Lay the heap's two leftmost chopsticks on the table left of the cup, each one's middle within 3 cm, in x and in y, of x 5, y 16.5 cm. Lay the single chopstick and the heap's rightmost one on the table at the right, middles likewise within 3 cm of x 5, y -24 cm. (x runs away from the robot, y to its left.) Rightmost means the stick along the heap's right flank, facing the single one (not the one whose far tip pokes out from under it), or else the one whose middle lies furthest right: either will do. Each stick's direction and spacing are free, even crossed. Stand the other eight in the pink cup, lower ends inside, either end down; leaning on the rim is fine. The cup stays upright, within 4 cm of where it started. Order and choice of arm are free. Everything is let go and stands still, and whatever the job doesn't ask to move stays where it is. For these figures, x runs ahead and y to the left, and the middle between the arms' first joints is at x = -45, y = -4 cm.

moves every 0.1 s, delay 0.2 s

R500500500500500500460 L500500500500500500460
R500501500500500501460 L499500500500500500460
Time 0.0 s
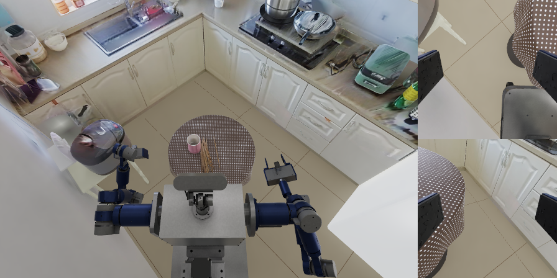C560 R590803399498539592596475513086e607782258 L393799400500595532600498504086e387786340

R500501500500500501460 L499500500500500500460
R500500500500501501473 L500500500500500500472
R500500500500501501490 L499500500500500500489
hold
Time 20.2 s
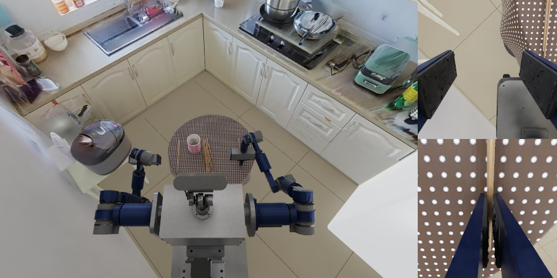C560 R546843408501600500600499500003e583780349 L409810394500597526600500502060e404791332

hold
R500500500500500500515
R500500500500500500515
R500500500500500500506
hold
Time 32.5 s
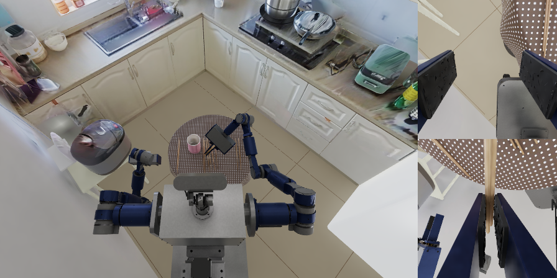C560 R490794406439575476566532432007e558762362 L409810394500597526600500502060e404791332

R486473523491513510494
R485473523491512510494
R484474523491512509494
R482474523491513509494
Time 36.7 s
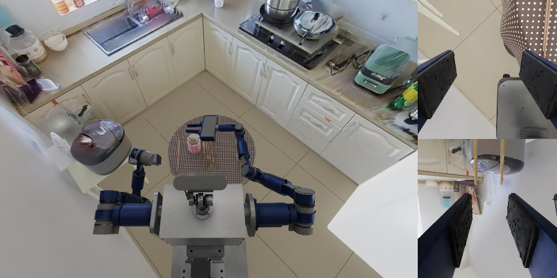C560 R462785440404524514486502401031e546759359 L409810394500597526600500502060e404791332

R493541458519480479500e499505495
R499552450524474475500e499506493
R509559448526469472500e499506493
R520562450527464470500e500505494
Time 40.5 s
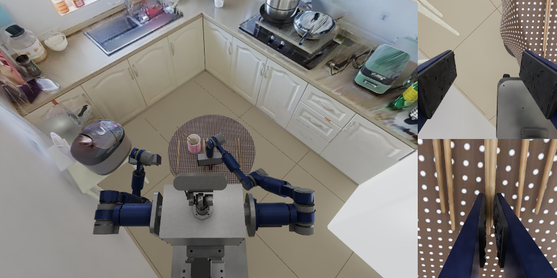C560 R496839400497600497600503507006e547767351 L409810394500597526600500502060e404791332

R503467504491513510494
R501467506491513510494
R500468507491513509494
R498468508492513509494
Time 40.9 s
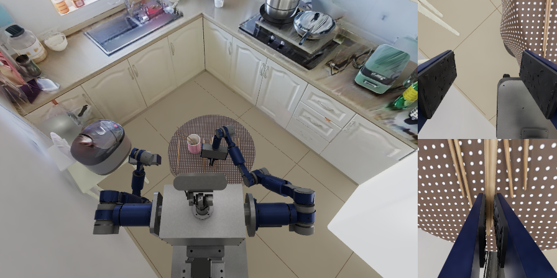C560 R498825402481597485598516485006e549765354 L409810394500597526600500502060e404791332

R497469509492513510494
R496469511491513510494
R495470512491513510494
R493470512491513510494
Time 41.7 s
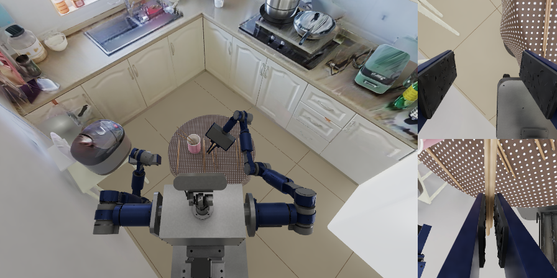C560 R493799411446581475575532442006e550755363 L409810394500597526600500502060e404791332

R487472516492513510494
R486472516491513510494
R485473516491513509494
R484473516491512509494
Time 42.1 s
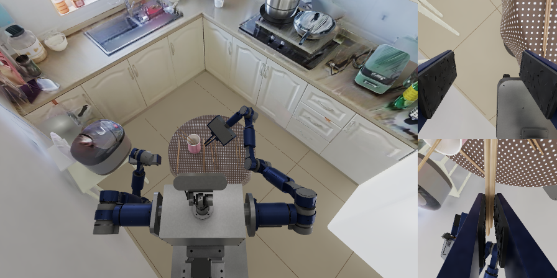C560 R489788418431569478556532424007e550750366 L409810394500597526600500502060e404791332

R483473517491513510494
R482474517492513510494
R481474517492513510494
R479474517491513510494
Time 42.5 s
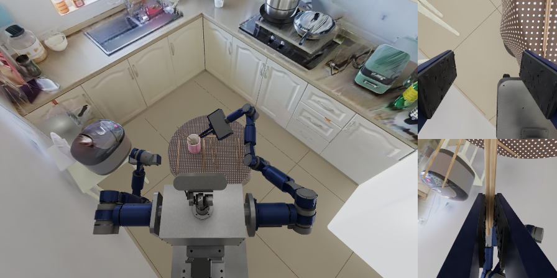C560 R481777425418555485535528411007e548746367 L409810394500597526600500502060e404791332

R478475517491512510494
R477475517492513510494
R476475516492513509494
R475476515491513509494
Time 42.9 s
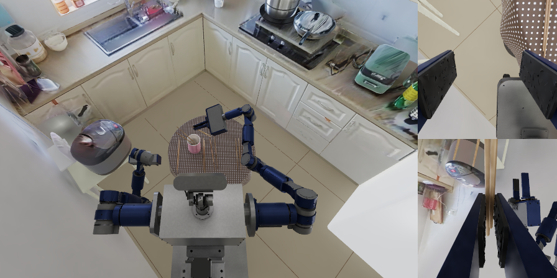C560 R472766433409541496513519403007e543744366 L409810394500597526600500502060e404791332

R474476515491513510494
R472476515491512510494
R471475515491513510494
R484486508496507506494
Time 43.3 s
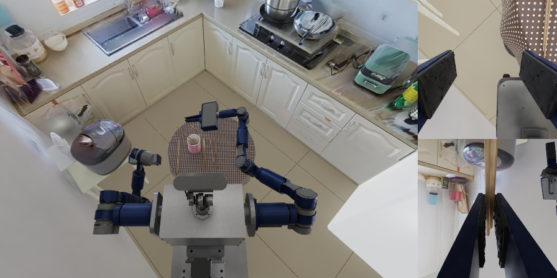C560 R461756440404528510491505401007e536742362 L409810394500597526600500502060e404791332

R495496500
hold
hold
hold
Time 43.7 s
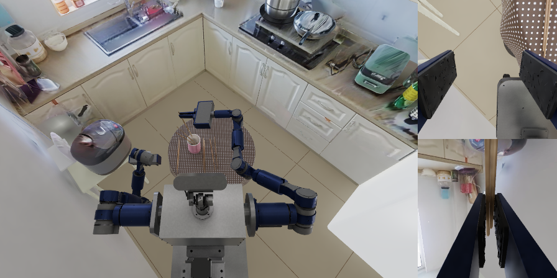C560 R456752442404522514485500401007e533741359 L409810394500597526600500502060e404791332

hold
R503520502e505507501
R511564502e515525502
R518596498e523537501
R516580495e520531499
R508535496e509514499
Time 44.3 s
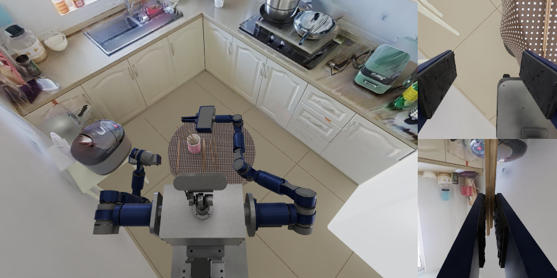C560 R460775442404522514486502401007e536747359 L409810394500597526600500502060e404791332

R502506499
hold
hold
hold
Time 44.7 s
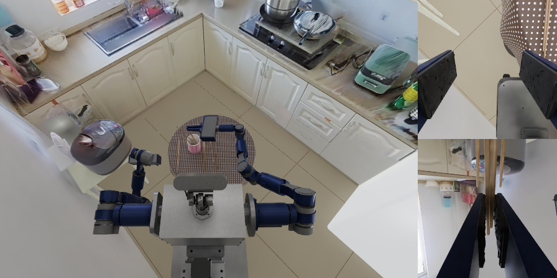C560 R463785441404523515485500401007e541753359 L409810394500597526600500502060e404791332

R500500500500500500534
R500500500500500500534
R500500500500500500516
hold
hold
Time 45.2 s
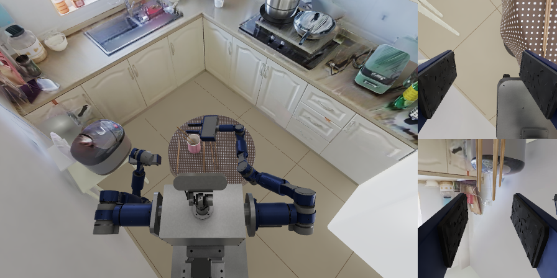C560 R463785441404523515485500401039e541753359 L409810394500597526600500502060e404791332

hold
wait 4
R500502498501499498500e500500500
R500507493505496495500e500502499
R500515487509492490500e502504499
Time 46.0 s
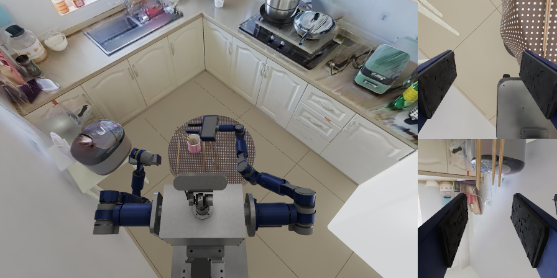C560 R463785441404523515485501401039e541753359 L409810394500597526600500502060e404791332

R502523481513488486500e503506498
R506530475518484482500e504508497
R510537472520481479500e505511495
R515542470521478477500e507511496
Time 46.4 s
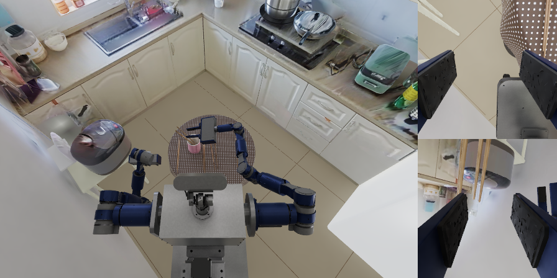C560 R463793432408540504505522403039e542755358 L409810394500597526600500502060e404791332

R521546468522475475500e507512495
R528548469522472474500e509513495
R533546471520471475500e510512495
R539544474519470474500e511514494
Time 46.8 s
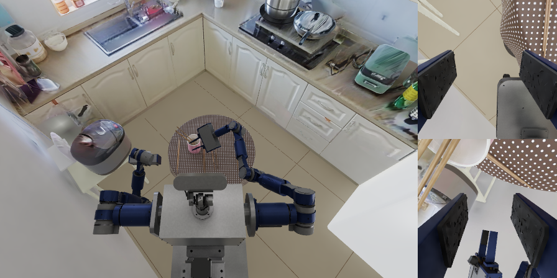C560 R471812419430571492552542425039e545760356 L409810394500597526600500502060e404791332

R541540476518470475500e511513494
R542535480516470476500e511513494
R540529484513472478500e510510495
R537523487511475480500e510510495
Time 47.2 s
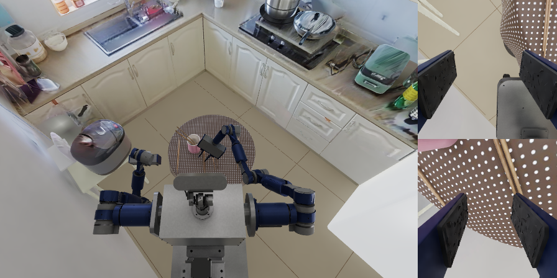C560 R488830408466594491591530470039e549766354 L409810394500597526600500502060e404791332

R534519490509478482500e509509496
R528513493506483486500e507506497
R520508495504488490500e506505498
R511505498503493494500e503502499
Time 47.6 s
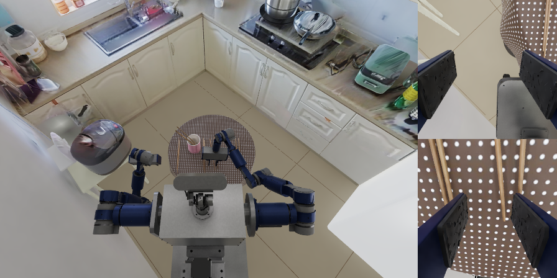C560 R503838404494600498600506504039e553769352 L409810394500597526600500502060e404791332

R504502499501497497500e501501500
hold
hold
hold
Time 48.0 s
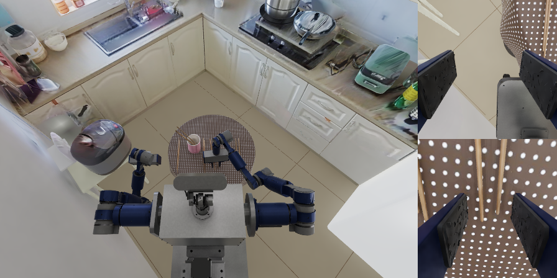C560 R506839403500600500599500511039e554770352 L409810394500597526600500502060e404791332

hold
R500505501e500501499
R500516501500501500500e500502498
R500518500e500503497
R500509500e500502498
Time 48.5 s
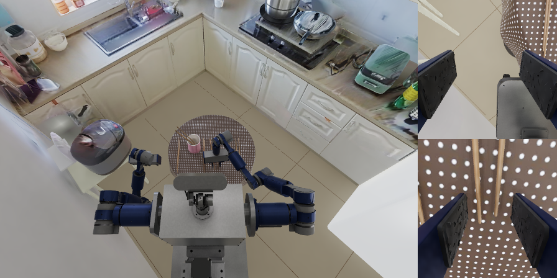C560 R506842404500600500599500511039e554770352 L409810394500597526600500502060e404791332

hold
hold
hold
hold
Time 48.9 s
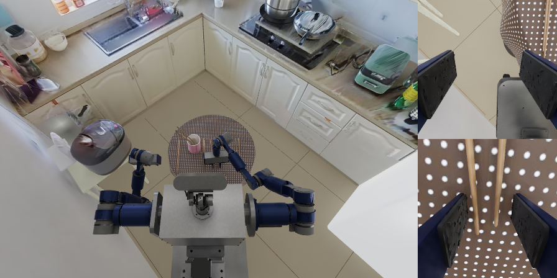C560 R506845404501600500599499510039e554771351 L409810394500597526600500502060e404791332

hold
R500501500
R500501500500500500460
R500500500500500500460
R500500500500500500484
R499500499500501500494
R500498500500500500494
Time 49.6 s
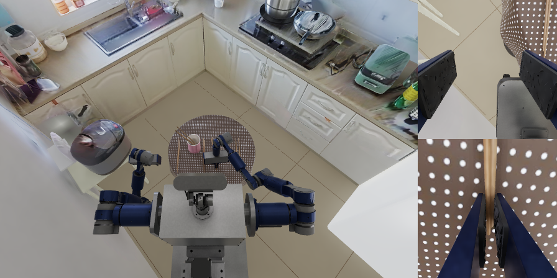C560 R506844404500600500599500511006e554771351 L409810394500597526600500502060e404791332

R500499500500500500494
R500493500
R500486499
R502477500496506505494
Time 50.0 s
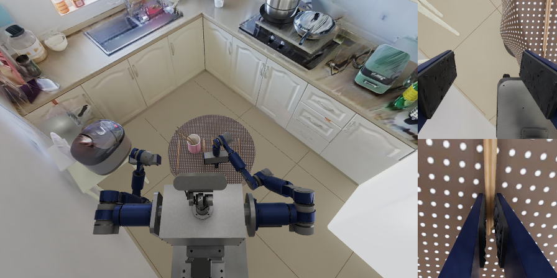C560 R506843404501600500600499510006e554770352 L409810394500597526600500502060e404791332

R504469501492511509494
R503467503491513509494
R501467504491513510494
R499468505491513510494
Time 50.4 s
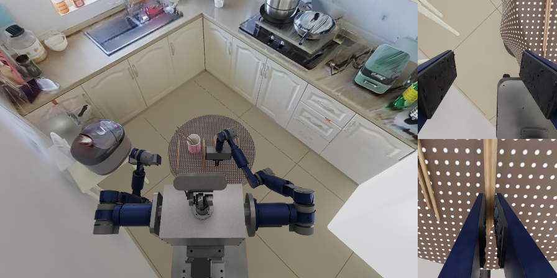C560 R507831404490599491599510496006e555769354 L409810394500597526600500502060e404791332

R498469506491513509494
R495469507491513510494
R494469508491513510494
R493469509491513510494
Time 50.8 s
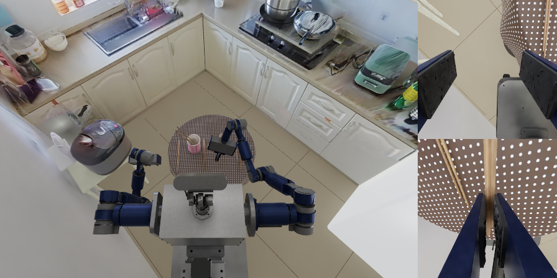C560 R506817406472594481594522474006e555764359 L409810394500597526600500502060e404791332

R491469510491513510494
R489471511492513509494
R488471511492513509494
R486472511491513510495
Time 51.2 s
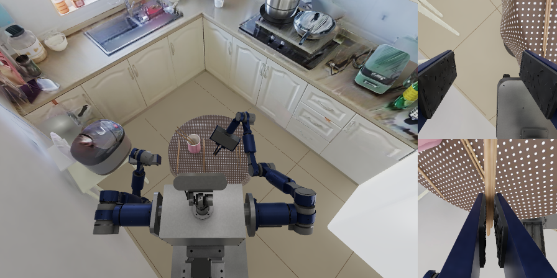C560 R503805411456587477583529452006e555758363 L409810394500597526600500502060e404791332

R485472513491513510494
R484471514491513510495
R483472514491512510495
R481473515491513510495
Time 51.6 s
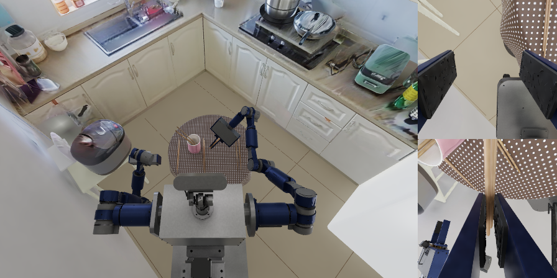C560 R497793416439575476566532432006e554753367 L409810394500597526600500502060e404791332

R481473515492513510494
R480474515492512510495
R479474515491513510495
R478474515491513510495
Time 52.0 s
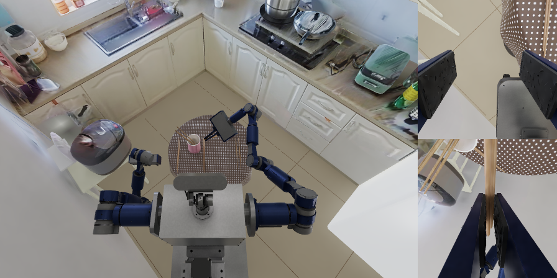C560 R488781423424562480546531417006e551748368 L409810394500597526600500502060e404791332

R477475515492512510495
R476475516492513509495
R475475516491513509495
R474475515491513510495
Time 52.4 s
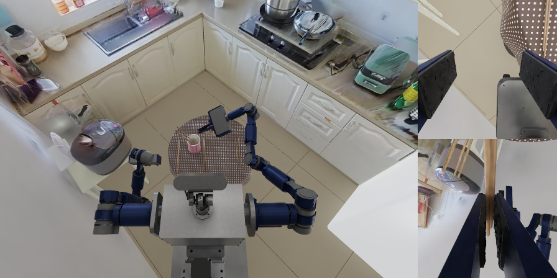C560 R478771429413548490524524406006e547745367 L409810394500597526600500502060e404791332

R473476515491513510495
R472476515491512510495
R473476515491512510495
R472476515492513510495
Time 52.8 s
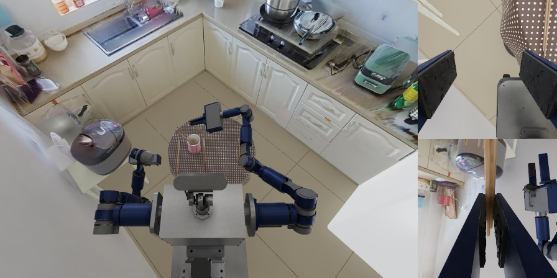C560 R467760437406534502502512401006e540743364 L409810394500597526600500502060e404791332

R471477514492513510495
R483487507495507506495
R496496500
hold
